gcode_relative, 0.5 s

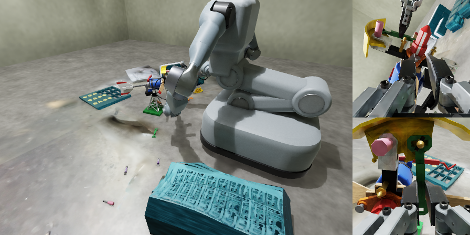R 431 -64 300, 89 41 -21, 44 -88 15, 10. L 335 48 266, 55 -84 3, -42 -30 -86, 14. Camera -277 1069 770, 41 -73 -54, -87 -49 1

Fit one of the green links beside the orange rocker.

T1 G91 G1 X-2.6 Y5.3 Z-1.1 A6.8 B3.4 C-1.3 S0.0
T2 G91 G1 X0.0 Y0.0 Z0.0 A0.0 B0.0 C0.0 S14.3
